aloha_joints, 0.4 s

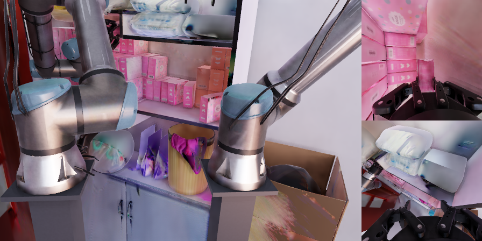R joints -43 -53 -109 -85 68 -136, 377 -163 450, 52 1 -85, -2 -100 -3, 88. L joints -70 -136 -91 72 38 -289, 758 146 342, 79 -55 26, -22 14 97, 39. Camera -564 -3 373, 93 -12 -35, -11 -99 5
[-1.215, -2.381, -1.583, 1.256, 0.655, -5.045, 0.45, -0.744, -0.918, -1.904, -1.485, 1.191, -2.368, 1.00]

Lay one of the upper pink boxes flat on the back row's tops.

[-1.193, -2.462, -1.376, 1.126, 0.638, -5.053, 0.00, -0.744, -0.918, -1.904, -1.485, 1.191, -2.368, 1.00]
